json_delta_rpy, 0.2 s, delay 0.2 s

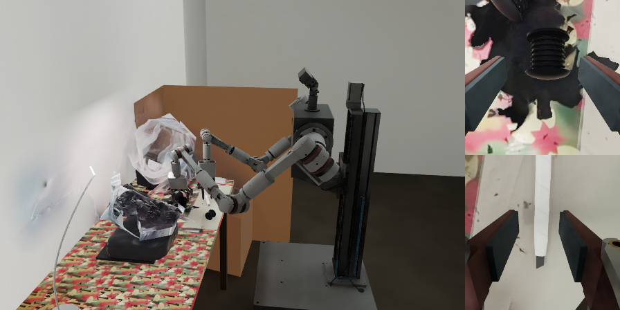R 551 -68 30, 1 2 -100, -94 -33 -2, 35. L 665 26 47, 5 -43 -90, -99 -11 0, 62. Base. Head 0 46. Camera 184 1813 955, 12 -93 -34, -99 -12 0

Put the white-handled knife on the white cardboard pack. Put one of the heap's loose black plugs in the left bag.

{"right": {"position": {"x": -0.9, "y": 1.0, "z": -1.6}, "rotation": {"roll": 0.1, "pitch": 0.4, "yaw": 0.2}, "grip": 0.00}, "left": {"position": {"x": 1.7, "y": 1.2, "z": -0.9}, "rotation": {"roll": 0.3, "pitch": 0.0, "yaw": 0.3}, "grip": 0.27}}
